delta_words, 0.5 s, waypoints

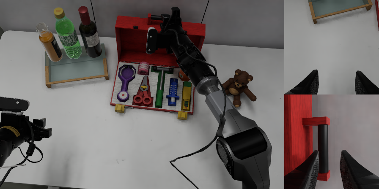R 69 710 591, -28 37 89, 6 -91 40, 25. L -293 729 261, 8 81 58, 99 0 -13, 43. Camera 954, 0 91 42, 100 0 0

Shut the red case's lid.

R left 7 down 18 away 28 tipnear 1 tipright 1 close 1 L close 1
